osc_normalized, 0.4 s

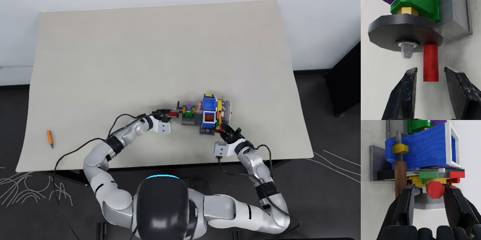R 287 -191 120, 77 45 -45, 53 -7 85, 29. L 372 9 52, 50 -67 -55, -70 5 -71, 29. Camera -10 -36 1051, 34 0 -94, -1 -100 -1

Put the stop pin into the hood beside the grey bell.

[-0.067, -0.043, 0.035, 0.000, 0.000, 0.000, 0.29, -0.120, 0.204, 0.099, -0.045, 0.008, 0.074, 0.29]
